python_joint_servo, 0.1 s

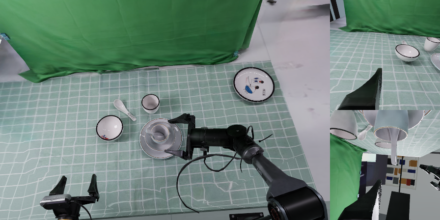R joints 13 94 -49 83 51 51, 298 -32 182, 19 91 -37, -98 16 -10, 98. L joints -1 1 3 -6 16 1, 177 286 141, 96 -4 -28, -1 -100 9, 99. Camera 46 -15 936, 42 0 -91, -5 -100 -2
right.servo_j([0.224, 1.635, -0.850, 1.456, 0.882, 0.896])
right.gripper.move(0.098)
left.servo_j([-0.023, 0.015, 0.054, -0.105, 0.276, 0.024])
left.gripper.move(0.099)

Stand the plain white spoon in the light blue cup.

right.servo_j([0.232, 1.621, -0.837, 1.462, 0.894, 0.887])
right.gripper.move(0.099)
